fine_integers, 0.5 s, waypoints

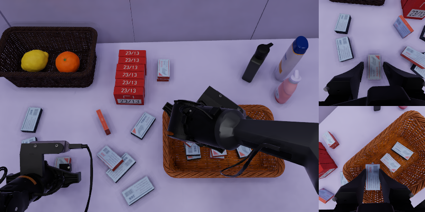R 284 -113 96, 36 -18 -91, -63 -77 -10, 33. L 202 242 34, 52 -1 -85, 0 -100 1, 54. Camera 32 -19 685, 47 -1 -88, -1 -100 0
28442,-11280,9561,28397,-10486,6413,3301,20167,24184,3445,30134,105,8441,5381

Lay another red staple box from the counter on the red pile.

41301,-7385,13026,29799,-5993,6177,3314,20373,23836,1679,30248,160,8510,4788
